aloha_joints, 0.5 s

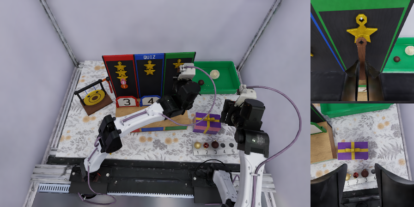R joints -8 49 70 -57 -1 -1, 227 -331 303, 81 -9 -57, -11 -99 0, 54. L joints -62 125 122 -9 -66 -9, 401 -112 325, 99 9 -7, 8 -100 -3, 10. Camera -148 -20 999, 51 1 -86, 4 -100 1
[-1.082, 2.185, 2.126, -0.159, -1.155, -0.164, 0.12, -0.139, 0.852, 1.225, -0.998, -0.019, -0.014, 0.64]

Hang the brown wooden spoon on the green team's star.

[-1.069, 2.215, 2.163, -0.177, -1.146, -0.166, 0.00, -0.139, 0.852, 1.225, -0.998, -0.019, -0.014, 0.64]
